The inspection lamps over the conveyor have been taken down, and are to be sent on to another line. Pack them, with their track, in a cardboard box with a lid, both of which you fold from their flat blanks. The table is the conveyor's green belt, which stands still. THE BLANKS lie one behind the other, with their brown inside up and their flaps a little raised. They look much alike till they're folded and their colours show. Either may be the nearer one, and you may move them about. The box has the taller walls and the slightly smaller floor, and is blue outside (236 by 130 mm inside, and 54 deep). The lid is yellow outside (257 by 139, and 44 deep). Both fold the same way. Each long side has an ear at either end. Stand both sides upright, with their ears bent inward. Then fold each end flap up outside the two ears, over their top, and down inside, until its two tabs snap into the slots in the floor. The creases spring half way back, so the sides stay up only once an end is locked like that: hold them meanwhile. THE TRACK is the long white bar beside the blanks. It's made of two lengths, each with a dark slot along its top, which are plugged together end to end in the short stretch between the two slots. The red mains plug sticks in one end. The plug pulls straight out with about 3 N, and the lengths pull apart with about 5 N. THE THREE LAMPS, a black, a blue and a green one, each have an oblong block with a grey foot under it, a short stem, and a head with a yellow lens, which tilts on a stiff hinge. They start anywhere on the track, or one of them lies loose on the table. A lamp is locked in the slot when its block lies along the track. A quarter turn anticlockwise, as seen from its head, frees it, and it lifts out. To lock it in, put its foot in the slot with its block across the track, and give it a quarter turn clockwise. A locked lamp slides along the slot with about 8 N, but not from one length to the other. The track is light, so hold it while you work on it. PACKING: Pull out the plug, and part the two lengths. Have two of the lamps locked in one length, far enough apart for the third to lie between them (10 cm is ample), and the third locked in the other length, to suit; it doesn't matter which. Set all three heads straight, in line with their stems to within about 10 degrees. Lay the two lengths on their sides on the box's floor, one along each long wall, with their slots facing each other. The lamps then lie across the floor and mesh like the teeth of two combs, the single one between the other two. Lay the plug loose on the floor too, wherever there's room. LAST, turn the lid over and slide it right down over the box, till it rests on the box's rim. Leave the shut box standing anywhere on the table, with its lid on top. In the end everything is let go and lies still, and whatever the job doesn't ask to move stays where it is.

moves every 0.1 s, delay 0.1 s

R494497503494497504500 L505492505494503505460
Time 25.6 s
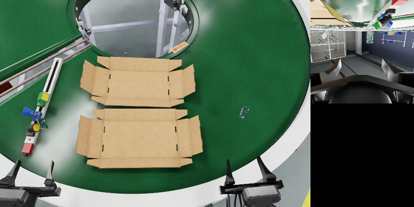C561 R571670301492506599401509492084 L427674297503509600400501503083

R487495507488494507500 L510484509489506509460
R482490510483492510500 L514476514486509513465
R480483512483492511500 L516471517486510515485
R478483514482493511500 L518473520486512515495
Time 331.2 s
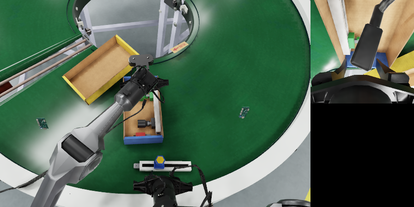C561 R516695296500579561600501498051 L500696374500588548400505492058

R499496506504497499500 L508489498502501497500
R499496506504497499500 L507488498502501497500
R499496506503497499500 L507487498502501497500
R499496506503497499500 L506487498502501497500
R499496506504497499500 L506487498502501497500
R499496506504497499500 L506487498502501497500
R499496506503497499500 L506487498502501497500
R499496506503497499500 L506487498502501497500
R499496506504497499500 L505488498502501497500
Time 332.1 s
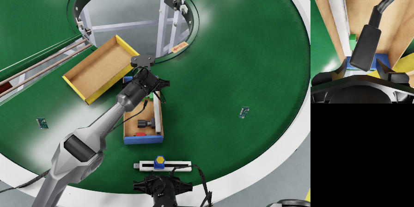C561 R516695296500579561600501498051 L501696374501587548400505493058

R499496506504497499500 L504490499
R499497506503497499500 L503494500
R499496506503497499500 L502497500
R499496506504497499500 L502498500
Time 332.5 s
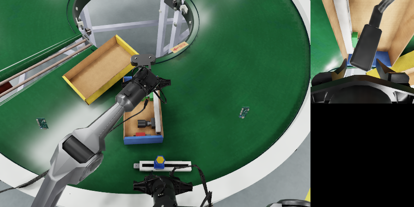C561 R516695296500579561600501498051 L501694374502587549400506493058

R499496506504497499500 L502498500
R499497506503497499500 L502498501
R499496506503497499500 L502497501
R499496506504497499500 L502497501
R499496506504497499500 L502497500
R499496506503497499500 L502497501
R499496506503497499500 L502497501
R499497506504497499500 L502497501
R499496506504497499500 L502497501
R499496506503497499500 L502497501
R499496506503497499500 L502497501
R499496506503497499500 L503504502500500498500
R499496506503497499500 L504510502500499496500
R499496506503497499500 L504517503500499496500
R499496506503497499500 L502522503500499496500
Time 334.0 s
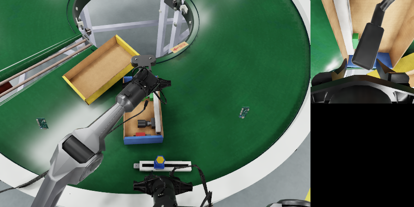C561 R516695296500579561600501498051 L502697374503587549400507494058

R499496506503497499500 L501519502
R499496506504497499500 L500516501500499498500
R499497505503498499500 L498514499498498500500
R499498504 L495515497497498501500
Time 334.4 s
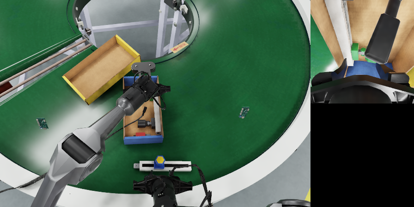C561 R516695297500578562600501500051 L502703373504588548401508493058

R500498503 L492522494494498503500
R500498503 L490530490492497504500
R500499503 L487537486489496505500
R500499503 L485545483487496507500
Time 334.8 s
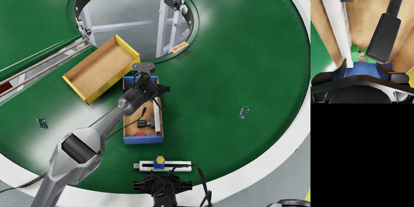C561 R516695297500578562600501500051 L502704373503588548401508493058

R500498503 L484552479484495508500
R500498503 L481559475482495509500
R500499503 L482557477483495510500
R500499503 L483555477483495511500
R500499502 L484555477483496512500
R500498503 L484554477484496513500
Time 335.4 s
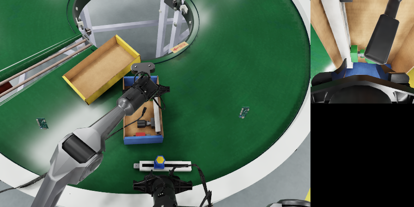C561 R516695297500578562600501500051 L502704373502588547400506493058

R500498503 L485554477484496513500
R500499502 L486553477484496514500
R500499502 L485553477484496512500
R500498503 L485553477485496511500
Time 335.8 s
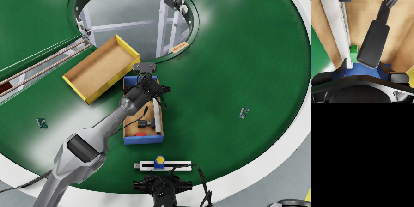C561 R516695297500578562600501500051 L502704373499589546400503492058

R500498503 L488544481488498509500
R500499502 L490535485491498507500
R500499502 L492528489493499506500
R500498503 L494520493496499505500
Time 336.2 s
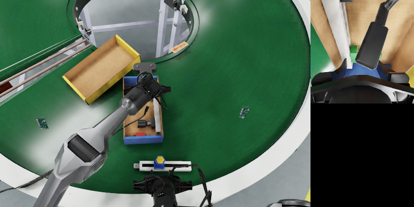C561 R516695297500578562600501500051 L502704373498589546400503491058

R500498503 L496513496498500504500
R500499503 L498506500500500502500
R500499503 L499495503502501500500
R500499502 L501484506504501498500
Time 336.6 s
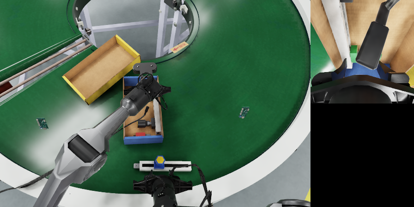C561 R516695297500578562600501500051 L502704373498588547400502491058

R500498502 L500477503503502498500
R500498503 L499471499503502499500
R500499503 L499466497503501499500
R500499502 L498465495
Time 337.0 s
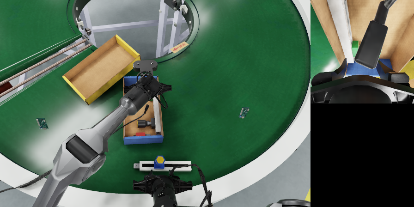C561 R516695297500578562600501500051 L502698373500587549400504493058

R500499502 L499475496
R500498503 L499486497
R500498503 L499494498
R500499502 L499496499
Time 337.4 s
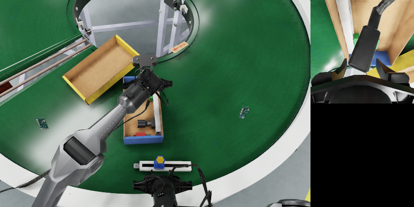C561 R516695297500578562600501500051 L502692372500587550400504493058

R500499502 L499497499
R500498503 L499497499
R500498503 L499497499
R500499502 L499497499
R500499502 L499497499
R500498503 L499497499
R500498503
R500498503
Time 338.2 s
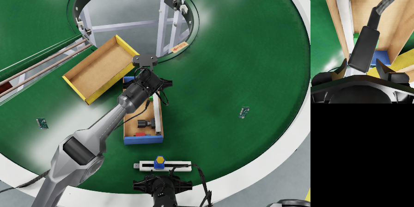C561 R516695297500578562600501500051 L502692372500587550400504493058

R500499502
R500499502
R500499502
R500499502
R500499502
hold
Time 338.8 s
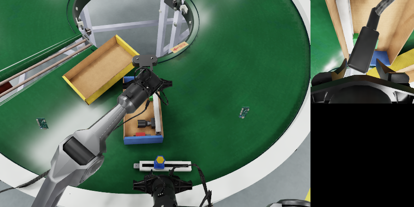C561 R516694297499578563600500500051 L502692372500587550400504493058

hold
hold
hold
hold
R501504503 L486498496500496500472
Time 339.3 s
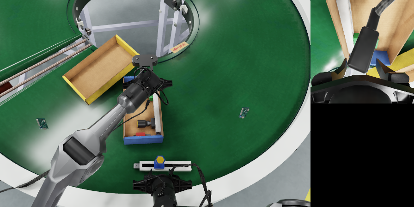C561 R516694297499578563600500501051 L502691372500587550400504493058

R502508506 L472495492500492500472
R502510509501500499500 L461494490500489500485
R501508506 L468496496501490500500
R500508506 L465498497501489500500
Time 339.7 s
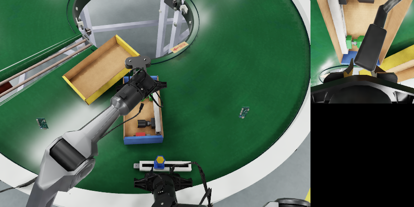C561 R517697300501577564600499501051 L494688367496587549401504485031

R500510507 L461501495501489500500
R500511508 L455502493501487500500
R500509506 L464503496501490500500
R500508506 L464505496501489500500
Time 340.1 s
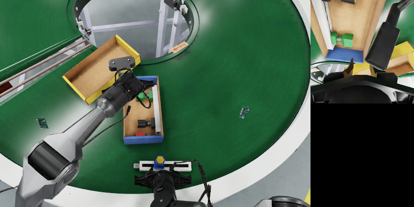C561 R517700302500577564600499501051 L482685363491587549404505473031

R500509507 L461507495501489500500
R500511509 L455509494501487500500
R500509506 L463509497501489501500
R501508506 L462513501501488501500
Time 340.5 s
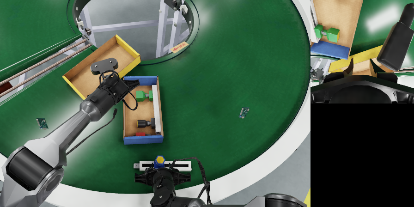C561 R517703305500577564600498501051 L471684360487586550408507462031

R501509507 L459517504501487501500
R501510509 L454520505500485501500
R500508506500502501500 L464519504500488501500
R500504503 L464521506500488501500
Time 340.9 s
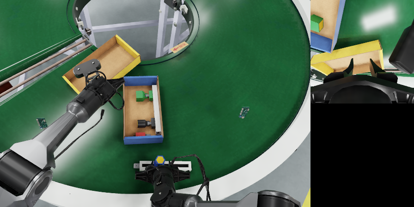C561 R517706307500577564600498501051 L459685360481585549414510449031

L461524508500487501500
L456527510500485501500
L465524508499488501500
R500499500500501501460 L470530510499490501500
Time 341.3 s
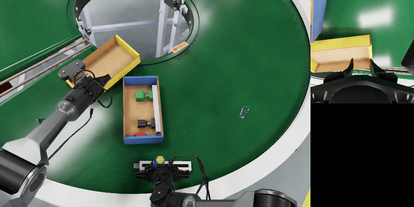C561 R517707307501577564600499501051 L448687363475584549423514438031

R500499500500501501460 L471539513498492502500
R501499500500501501465 L472544513497492502500
R501499500500501500468 L478538508496494502500
R500499500500500500468 L486528503496497503500
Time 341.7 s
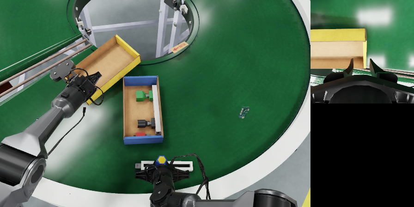C561 R517707307501577564600499500033 L441694367472583548429516432031

R500491501500500500468 L492521500497499503500
R499484501 L493519498497499503500
R500470502501500501490 L494519498496499503500
R501457502 L494519497496499503500
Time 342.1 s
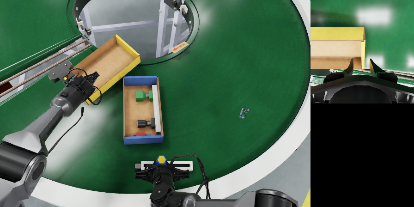C561 R517704307500577563600499502033 L441694367472583548429516432031

R503455503502500502490 L494518497496500503500
R502460505499505506490 L494518497496499503500
R500466507496510511490 L494519497496499503500
R497471510494515515490 L494518497496499503500
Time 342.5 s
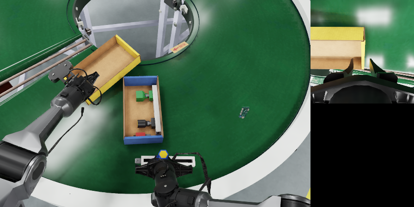C561 R517692309499579562600506494033 L441694367472583548429516432031

R495474511493516516490 L494518497496499503500
R493478514492517517490 L494519497496500503500
R492481516491517517490 L494518497496500503500
R490484519491517517490 L494518497496500503500
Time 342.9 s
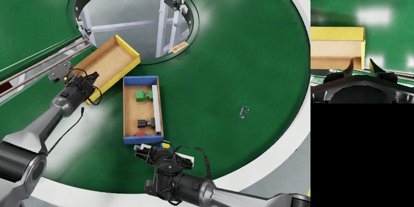C561 R517687314499583555595518474033 L441695367472583548429516432031

R488488520490517516490 L494518498496499503500
R487490521490517517490 L494518498496499503500
R486490521490517518490 L494518497496499503500
R485489522490516519490 L494518497496499503500
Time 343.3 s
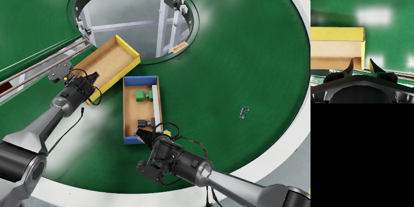C561 R515686320499589545584525451033 L441695367472583548429516432031

R484488522491516520490 L494518498496499503500
R483487523491515521490 L494518498496499503500
R481486524492515522490 L494518497496499503500
R481484525492515523490 L494518498496499503500
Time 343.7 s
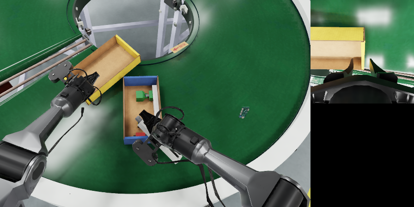C561 R514686327494594533568528432033 L441695367472583548429516432031

R480482526492515524490 L493518498496499503500
R480480526492514525490 L493518498496500503500
R479479527493514526490 L494518497496500503500
R479477527493513527490 L494518497496500503500
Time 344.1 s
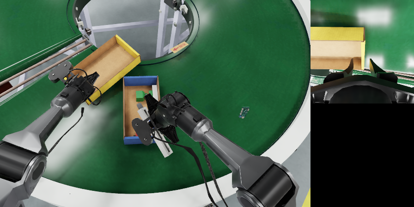C561 R512685335483596522549528418033 L441695367472583549429516432031

R478475527493513528490 L494518497496499503500
R477473528493513529490 L494517497496499503500
R476472528494513529490 L494517497496499503500
R473472528494512530490 L494517497496500503500
